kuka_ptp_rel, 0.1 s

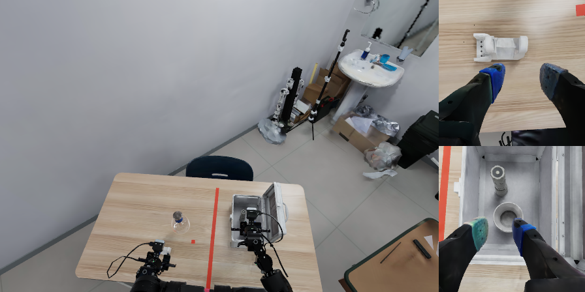R joints 12 36 -20 112 31 -27 -68, 339 -175 203, 63 2 -77, 3 -100 0, 23. L joints 36 -18 -10 116 -20 -6 45, 198 216 106, 57 -5 -82, -9 -100 -1, 35. Camera -47 -59 1242, 63 4 -78, 7 -100 1

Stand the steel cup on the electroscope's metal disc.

R: PTP_REL {A1 1.32, A2 -2.22, A3 -1.38, A4 -4.25, A5 -0.66, A6 0.62, A7 1.54}
R: GRIP(19.7)
L: GRIP(33.6)
